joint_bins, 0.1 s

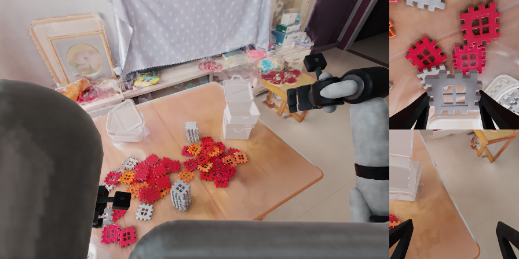R joints -3 23 10 -139 35 89 19, 546 -271 318, 73 -13 -68, 2 -98 21, 89. L joints -35 89 -79 -119 -4 26 -31, 267 344 88, 0 -1 -100, -99 -12 0, 52. Torso joints 700. Base. Camera 63 61 681, 69 1 -72, 2 -100 0

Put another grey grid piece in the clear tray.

128 128 128 128 128 128 128 253 128 136 123 128 113 113 129 132 128 128 128 128
